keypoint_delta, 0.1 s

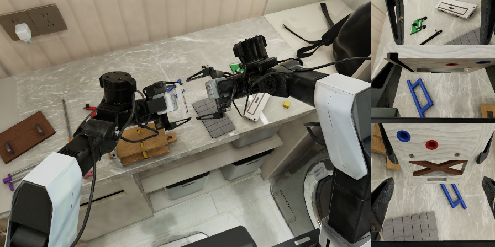R 29 515 390, -86 51 7, -24 -52 82, 99. L -11 510 376, 81 33 48, 26 53 -81, 90. Camera 675, 0 85 52, 100 0 0

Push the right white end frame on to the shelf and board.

R496502502504502493498498499 L500498499490478534512522467
